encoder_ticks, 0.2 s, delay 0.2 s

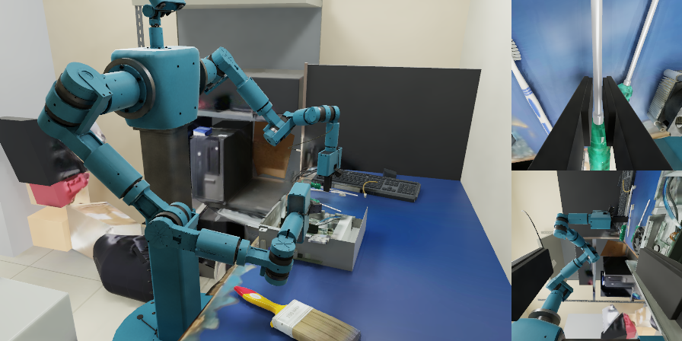R joints 138 -94 77 33 -80 83 -10, 522 -73 194, -5 100 2, 0 2 -100, 72. L joints -127 -75 138 -91 -40 104 -38, 521 325 65, -1 -4 -100, -20 -98 5, 8. Camera 753 -1146 671, -32 88 -34, 94 34 0
3614,981,2922,2421,1134,2988,1936,72,603,1190,3616,1008,1598,3235,1620,8

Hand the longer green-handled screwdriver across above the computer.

3614,981,2922,2421,1134,2988,1936,72,599,1196,3509,988,1488,3208,1641,0
